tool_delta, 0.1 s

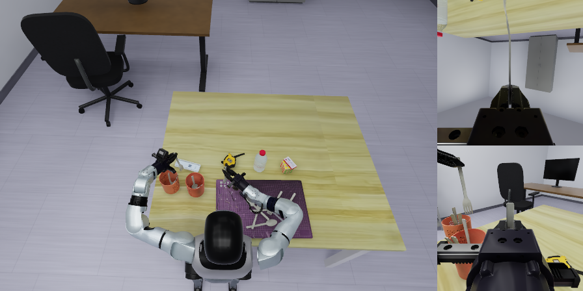R 41 988 551, -72 0 70, 70 -1 72, 9. L -177 904 579, 54 31 79, -84 7 54, 2. Camera 1184, 1 82 57, 100 -1 0

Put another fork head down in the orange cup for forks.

R500500500500500500491 L495520456488499501498
